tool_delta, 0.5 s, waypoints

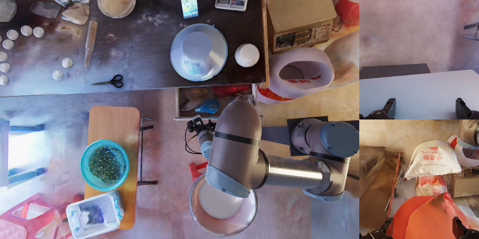R 1057 403 269, -5 88 47, -100 -1 -8, 87. L -19 1159 35, -16 88 45, -99 -17 -1, 88. Camera 1092, -11 99 4, 99 11 0

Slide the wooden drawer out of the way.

L468500518498489502500
